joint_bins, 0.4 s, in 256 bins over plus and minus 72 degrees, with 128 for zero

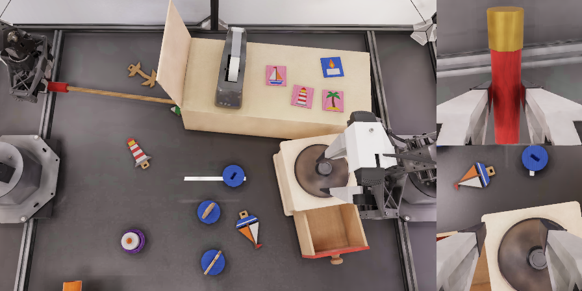R joints 16 -36 40 -12 54 20, -40 -191 252, 0 57 -82, 100 1 1, 44. L joints 72 -11 52 7 50 -107, 223 412 59, 1 9 -100, 100 -9 0, 22. Camera -161 4 795, 30 -1 -95, 0 -100 1

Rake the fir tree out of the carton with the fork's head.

128 128 128 128 128 128 185 138 127 131 130 125 137 0
